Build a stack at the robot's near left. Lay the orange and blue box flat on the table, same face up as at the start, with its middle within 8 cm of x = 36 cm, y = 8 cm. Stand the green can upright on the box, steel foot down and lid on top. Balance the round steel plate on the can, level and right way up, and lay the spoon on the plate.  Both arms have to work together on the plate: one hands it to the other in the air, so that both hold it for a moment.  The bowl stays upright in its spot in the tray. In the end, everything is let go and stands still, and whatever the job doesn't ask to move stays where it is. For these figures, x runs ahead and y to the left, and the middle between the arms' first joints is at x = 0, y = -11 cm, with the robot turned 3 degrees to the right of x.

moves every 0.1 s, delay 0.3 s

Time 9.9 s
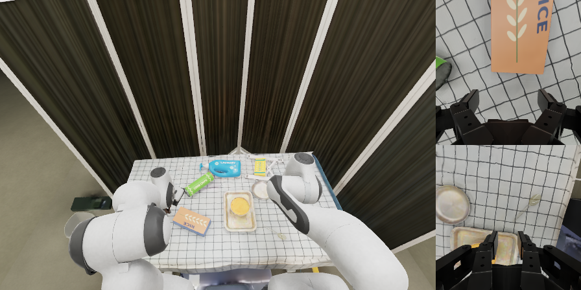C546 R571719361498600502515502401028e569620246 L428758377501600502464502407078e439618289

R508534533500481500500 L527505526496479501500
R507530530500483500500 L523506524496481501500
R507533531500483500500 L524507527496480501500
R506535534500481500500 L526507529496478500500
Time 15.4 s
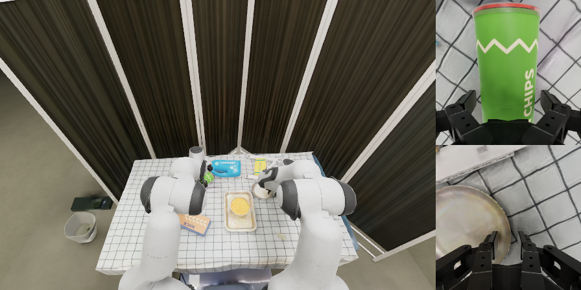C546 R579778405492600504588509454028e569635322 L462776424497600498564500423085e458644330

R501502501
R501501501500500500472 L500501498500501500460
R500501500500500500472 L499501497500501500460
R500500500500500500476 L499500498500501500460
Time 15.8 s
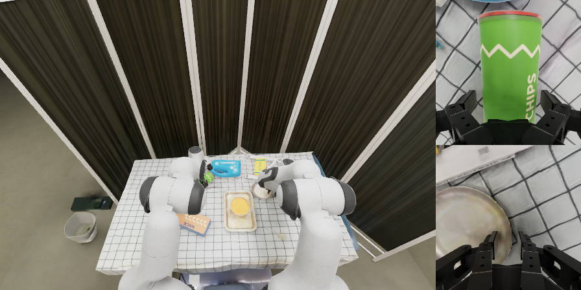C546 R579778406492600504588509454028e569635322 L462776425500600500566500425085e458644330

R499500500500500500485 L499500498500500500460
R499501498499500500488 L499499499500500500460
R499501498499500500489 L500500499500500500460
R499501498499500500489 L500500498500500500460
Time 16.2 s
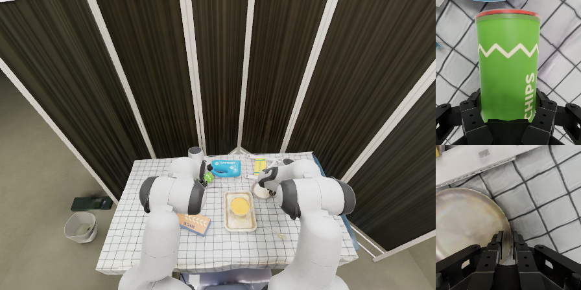C546 R579779406492600505588509454012e569636323 L462776425500600500565500424063e457644330

R499501498 L499500499500500500460
R499501498 L499500499
R499501498 L500500499
R499501498 L499500499
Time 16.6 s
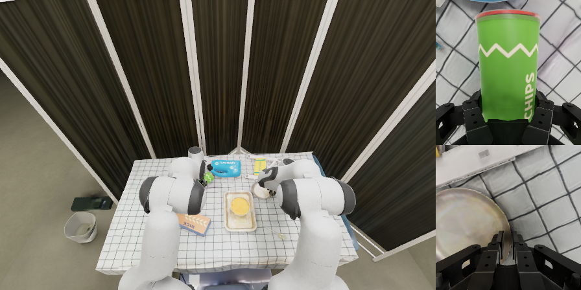C546 R579778407492600505588509454011e569636323 L462776425500600500565500424058e457644330

R499501498 L499500499
R500497497500500502490 L499486496501501496490
R501493497501500504490 L499471493503503491490
R501489497503500506490 L499457491505504487490
R502488497503500505490 L499459493505503489490
R503481496504499507490 L499452492505503489490
R503475495505499508490 L502450491506504487490
R504470495506499510490 L504448489506505486490
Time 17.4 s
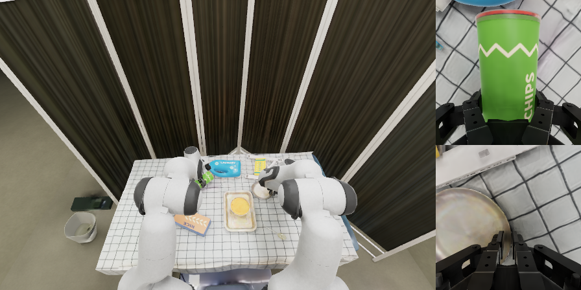C546 R579779407489599505588512454011e570635322 L462771423508600502563497422058e454640327

R505464493507500512490 L502447483508506483490
R506459492509500514491 L500446477509507480490
R507456491509499515492 L498452470509508478490
R507455491510499515493 L497458464509508477490
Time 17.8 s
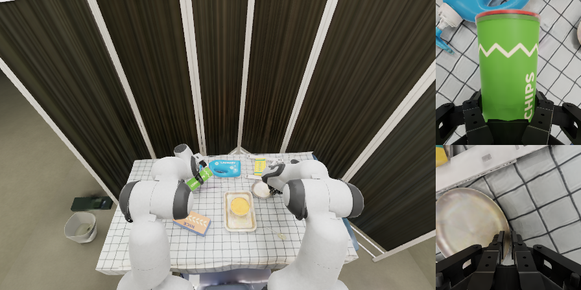C546 R579776407481598509586521454009e574634320 L462759422521597508560494420058e448633319

R506454491510499515494 L498464460509509477490
R505454491511499515494 L500467459509509477490
R503464492508499510495 L502468460509509476490
R501474493505499505496 L503467461510509476490
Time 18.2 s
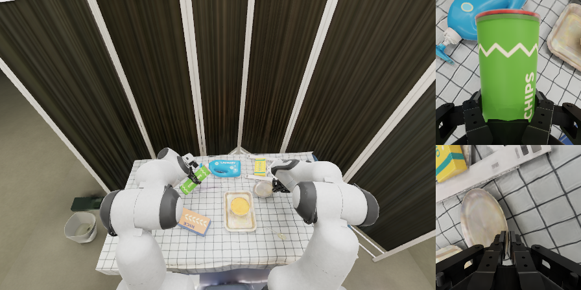C546 R581768406468593515582536455006e578631315 L461749416540590516554491416058e443626310

R498483494503499502496 L503467463510509476490
R496488495 L502467463511509475490
R497489495 L501471463511509475490
R499489496 L499475462511509474490
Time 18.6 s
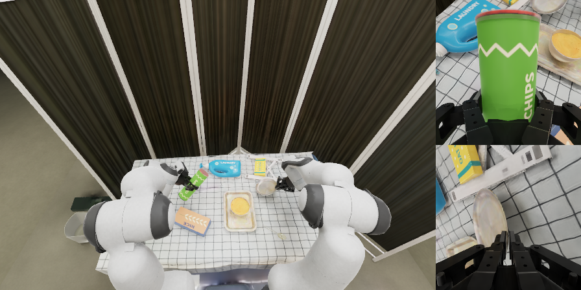C546 R583759405457587522577548458005e580628309 L459743402563575521544487411058e439622300

R501489496 L499481461511509474490
R501491497 L498484461511508474490
R500494497 L498487462512508474490
R500498498 L497490463511508474490
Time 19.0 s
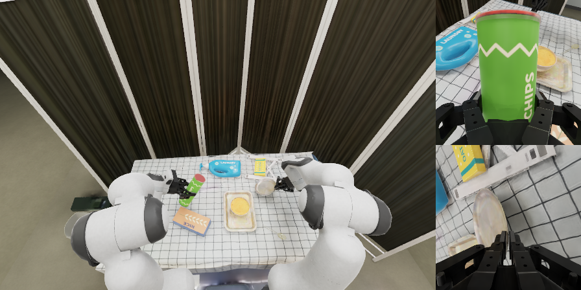C546 R582759405456587522577549459005e580627309 L459738392578559522535488407058e437620295

L496492466510508475490
R500502501 L496493472509507477490
R500502502 L495494477508507480490
R500502502 L496494486505506486490
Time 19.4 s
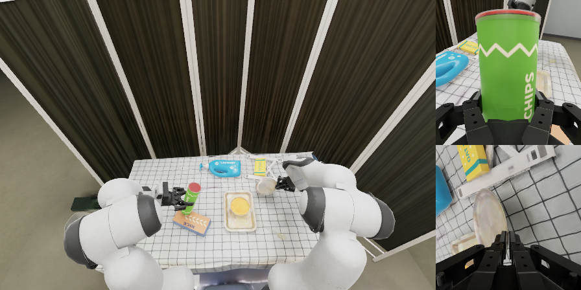C546 R582756404456587523577550460005e579626306 L458737378591537521525492404058e433621295

R500502502 L496493487504506488490
R501502502 L496492488503506490490
R501502502 L495491488503507490490
R501502502 L494492489503507491490
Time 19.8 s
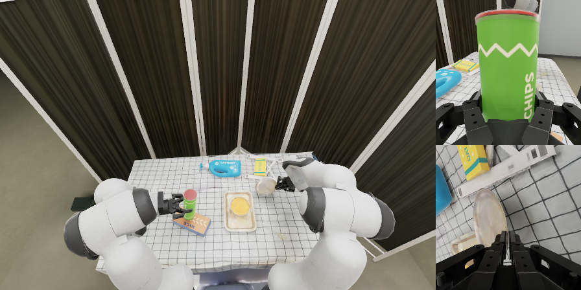C546 R582756404456587523577550460005e579626306 L458737369596518520521496402058e427624302

R501502502 L494492489503506491490
R501502502 L493493490502506491490
R501502502 L493493491502506491490
R501501503 L493493492502506492490
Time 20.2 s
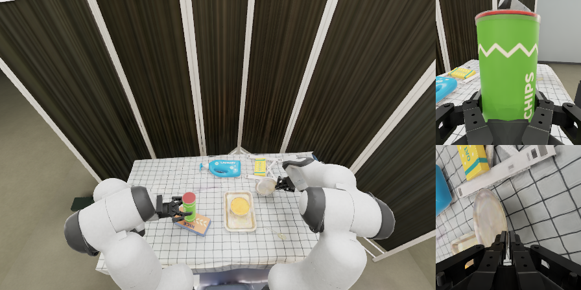C546 R582756404456587523577550460005e579626306 L458737366598510519519498402058e425626304

R501500503 L493493495502506493490
R501500503 L493493498501506495490
L493492500500505496490
L494492500500505496490
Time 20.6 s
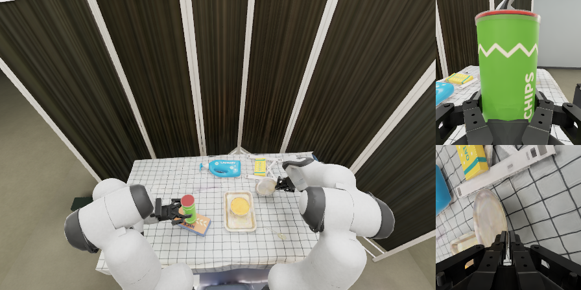C546 R582757404455587523577550460005e579626306 L458737362598504518518500402058e423627307

L494491500500505496490
L494492499500505496490
L494494500500504497490
L496496501499502498490
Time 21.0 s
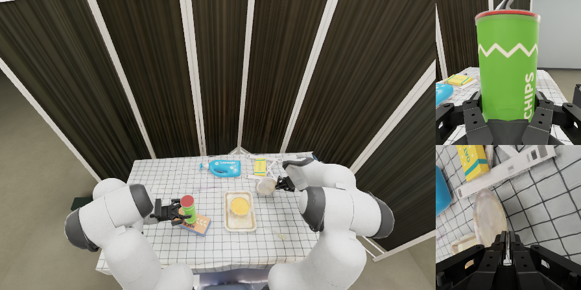C546 R582757404455587523577550460005e579626307 L458737362599503517517500401058e422628308

L498498501
hold
hold
hold
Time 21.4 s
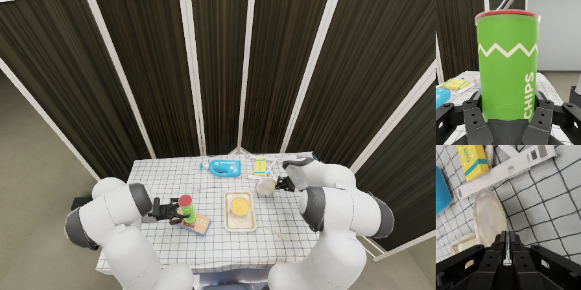C546 R582757404455587523577550460005e580626307 L456736362599500513513501401058e421629309

hold
hold
L502508500
L502517501
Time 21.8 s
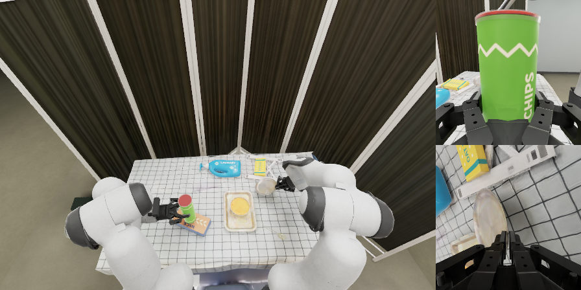C546 R582757404455587523577550460005e580626307 L456736362599500513513500401058e421629309

L503522501
L503525502
L503521503
L503516504
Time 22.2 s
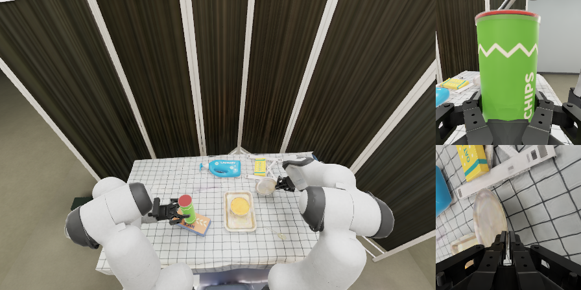C546 R582757404455587523577550460005e580626307 L456737362599499513513499401058e420630310

L503511504503500502490
L503508504503500502490
L503506503502500502490
L502505502
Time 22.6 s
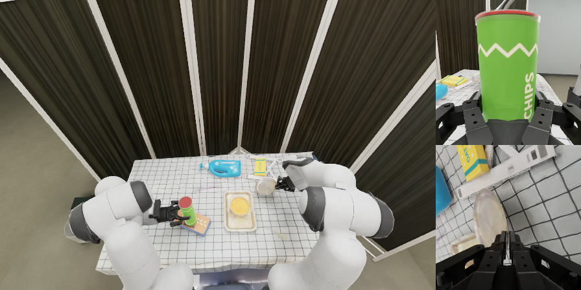C546 R582757404455587523577550460005e580626307 L456741362599498513513497401058e419633314

L501503502501499501527
L501501501501499501527
L500501502500499500527
L501501501500499500521
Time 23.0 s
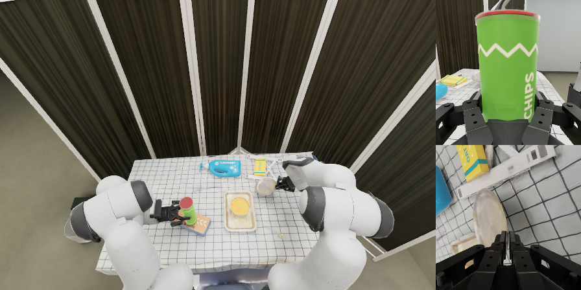C546 R582757404455587523577550460005e580626307 L457742362599500512512500401058e419633315

L501501500500499500512
hold
hold
hold
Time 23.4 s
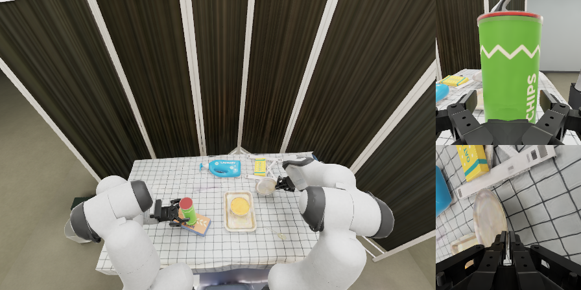C546 R582757404455587523577550460005e580626307 L457742363599500513513500401084e419633315

hold
hold
hold
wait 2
R494491497501499501496 L485495499
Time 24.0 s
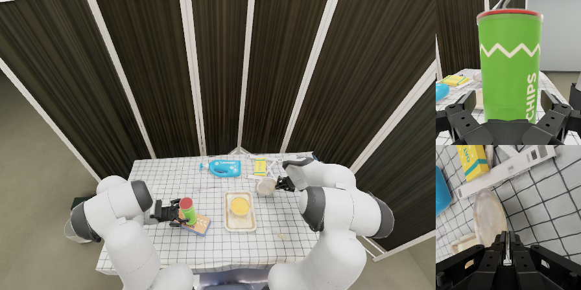C546 R582757404455587523577550460005e580626307 L457743362599500513513500401085e419633315

R489483495 L471489498
R484475493501498502496 L458484496
R483475492501498503496 L461483495
R475464487501497504496 L458473493494501500500
R468454483501496506496 L458466492488500500500
R464448481501496506496 L467463493483499501500
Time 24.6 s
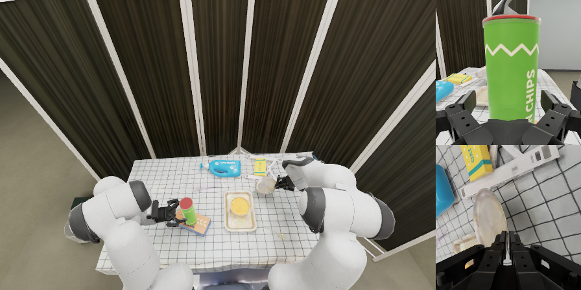C546 R581754405455586523577551461005e579625305 L451742363599501515515501401085e418633314

R464446480501496506496 L477462493481498502500
R468452480501497505496 L488465492482498502500
R469455479500497505496 L495467491481498502500
R469457479500497505496 L497470489480498503500
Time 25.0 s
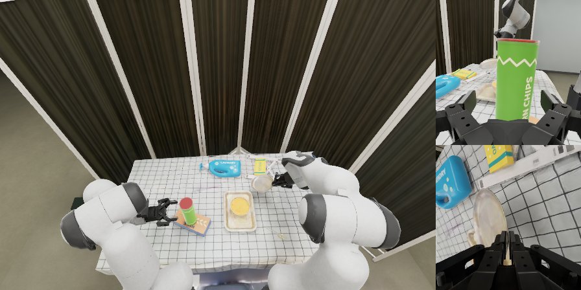C546 R574743403451584523577554466005e575622298 L441737362598504519519492402085e417631309

R471460481500498505496 L497474489481498504500
R469460481500498505496 L497475489480497505500
R467460480500497506496 L497476490479496505500
R467462480501497506496 L498477490480497505500
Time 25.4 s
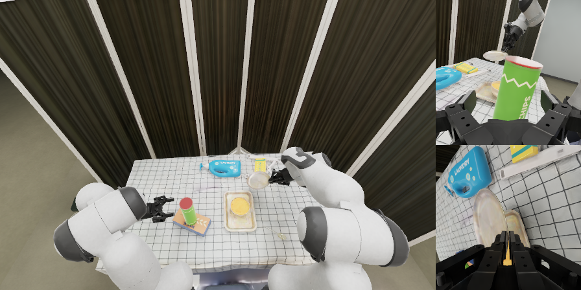C546 R566731399447582522576558469005e571618288 L438729363597507521522475406085e420625301

R464464480501497506496 L498476490480497505500
R462465479501497506496 L499476490480497505500
R462468479501497506496 L498478490481497505500
R459470477501497506496 L498478489480496506500
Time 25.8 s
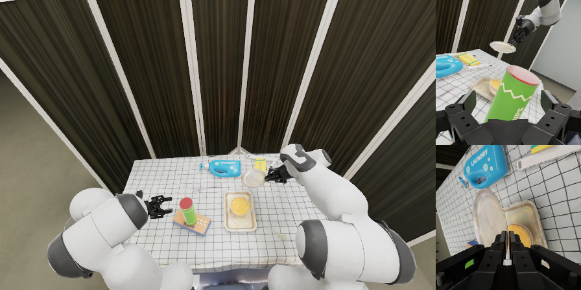C546 R558720395443579521575561473005e567617279 L437723363596513524527459413085e425621292

R457472476501497506496 L498477489479496506500
R459476476500498506496 L498478490480496506500
R456479476500498506496 L498478490480496506500
R455482475501497506496 L499478490480496506500
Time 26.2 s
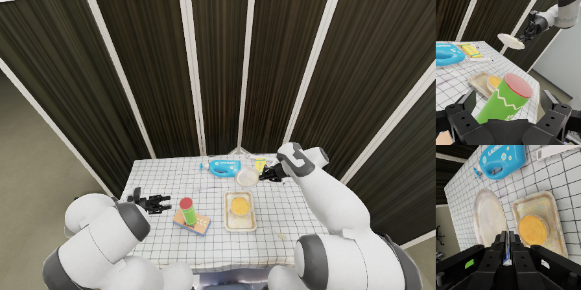C546 R550713392439577520573564477005e564616273 L437718363595519525531447421085e429619285

R457484476501497506496 L499481490481496505500
R455487475501497506496 L500483491480496506460
R454490474500497506496 L500485491479496506460
R456492475500498506496 L500487491480496506460
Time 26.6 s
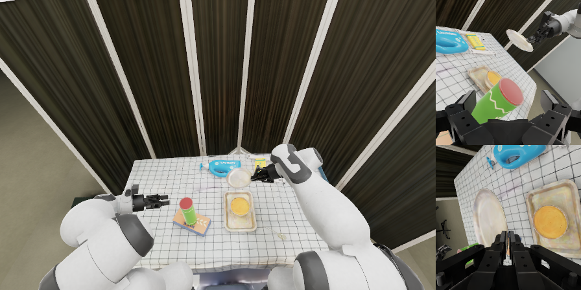C546 R536706386435574518571568481005e562617265 L436711362593527526537433435085e434617275

R455494475500498505496 L500488491480496506460
R455496475501498505496 L500489492479496506468
R458497477501499504496 L499490492480496506477
R458498478502499504496 L498490493480496507487
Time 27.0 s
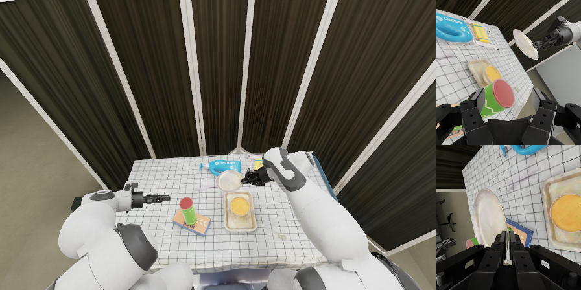C546 R525704381431571516569571484005e560617260 L436707362591533524541425448063e437617270

R458499479502499504496 L497489494479495507500
R460499480502499504496 L496489494480495507500
R459499480502499504496 L496489494480495507500
R460499481502499504496 L495490494480495507500
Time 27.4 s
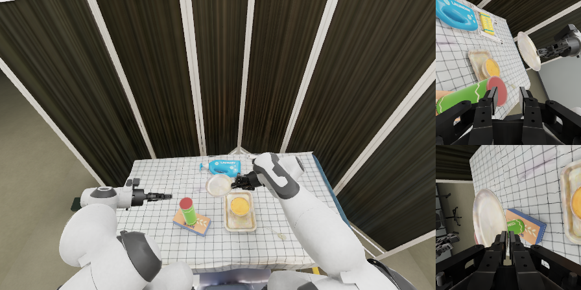C546 R512704375427568513566574487005e560618255 L437704361590539522544418464030e440617266

R462499482502499503496 L494490494480496507500
R473499486502499502496 L494493494485497506500
R478499488502499502496 L493493494487497505500
R481498490502500503496 L493494494488497505500
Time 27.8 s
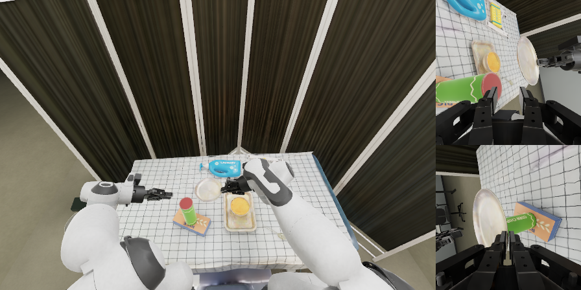C546 R498704368424564511563577489005e560619252 L438701361587545518548414483030e443617263

R482498491502500503496 L493494493488498505500
R483498491503500502496 L494494493489498505500
R485499492503500502496 L494494493490499504500
R488499493503500502496 L494495493491499504500
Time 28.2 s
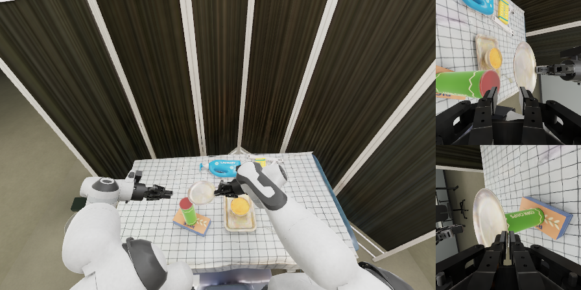C546 R492705365423563510562578490005e560619251 L438699362586549516550414492030e444617262

R489499494 L494495492492499504500
R490498494 L494495492492499503500
R490498494 L494494492492499503500
R491498495 L494494492492500503500
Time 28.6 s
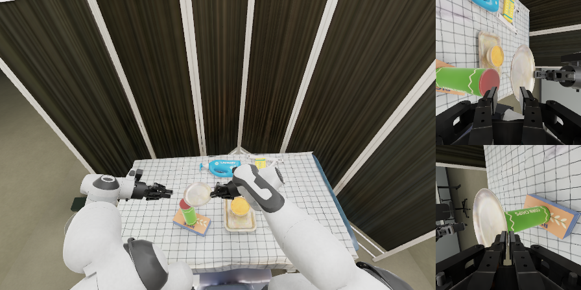C546 R487705363422562510561579491005e560619251 L438699362585551514552414499030e444617262

R494498496 L494495491494500503500
R496498497 L494495491495501503500
R498498498 L494495491495501503500
R498498498 L494495491495501503500
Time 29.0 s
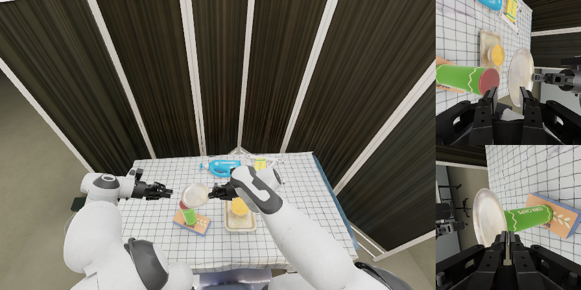C546 R484705362422561510561579492005e560619251 L438698362584552514552415504030e444617262

R499498497 L495495492496500502500
R499499497 L497496495
R500499498 L499498497
hold
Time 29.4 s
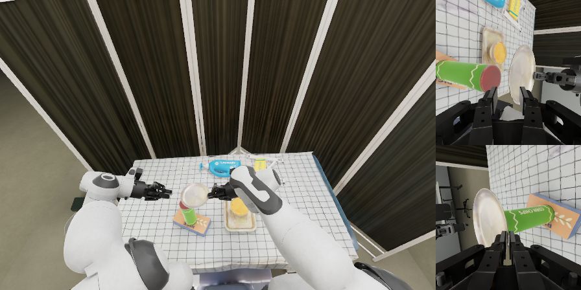C546 R484705362421561511560579492005e560619250 L437698361583554512554416506030e445617262

hold
hold
hold
hold
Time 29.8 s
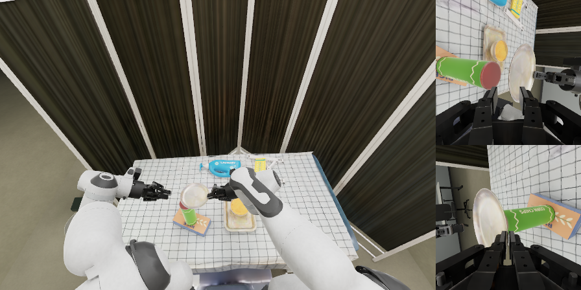C546 R484704361421561512560580493005e560619249 L437697360583555511555417508030e446617261

L509507501500500498500
L518513502
L518513503
L521514505
L520514508502498498500
L519514509503498498500
L516511509503498498500
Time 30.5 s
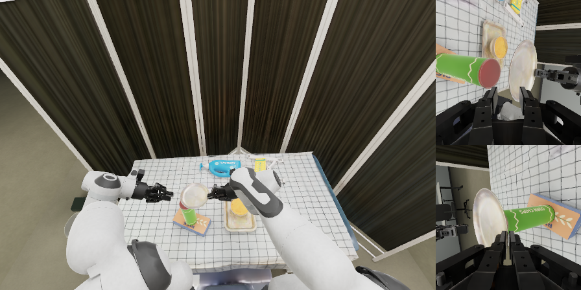C546 R484704361421561512560580493005e560619249 L440699359583555508554416508030e446617261

L514510509503498499500
L512509509503497499500
L512509509503497499500
L512510509503497499500
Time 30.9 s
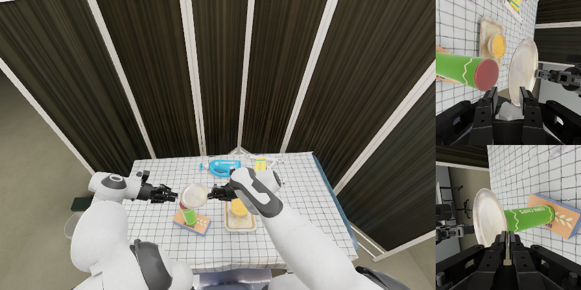C546 R484704361421561512560580493005e560619249 L444701359584553507553416509030e446617262

L512510508504497500500
L512509508504498500500
L510507508504498500500
L508505507504498500500
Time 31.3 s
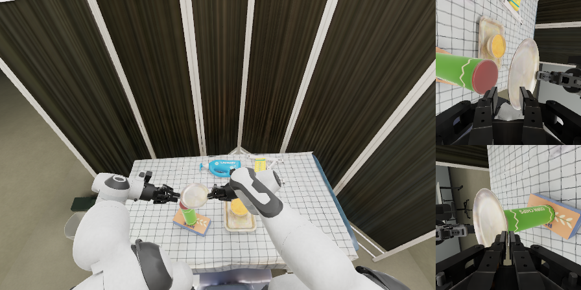C546 R484704361421561512560580493005e560619249 L446703359584553507553415509030e446617262

L505504507504497499500
L504503507504497499500
L504503507504497499500
L504503507504497500500
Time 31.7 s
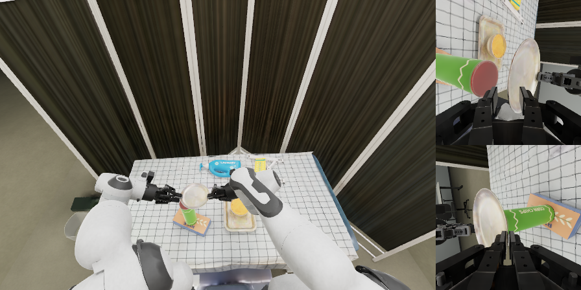C546 R484705361421561512560580492005e560619249 L448704360584553507553416509030e446617262

L504503505503498500500
L503502502
L501500501502500500470
L500499500501500500470
